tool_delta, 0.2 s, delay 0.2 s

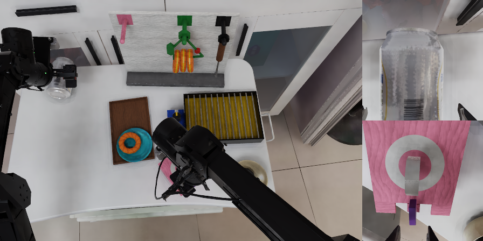R 32 678 119, 3 100 -4, 79 0 61, 25. L -357 698 412, 0 90 43, 100 0 1, 86. Camera 761, 0 93 38, 100 0 0

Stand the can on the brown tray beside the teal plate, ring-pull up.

R500500500500500500501 L500499518500500499501
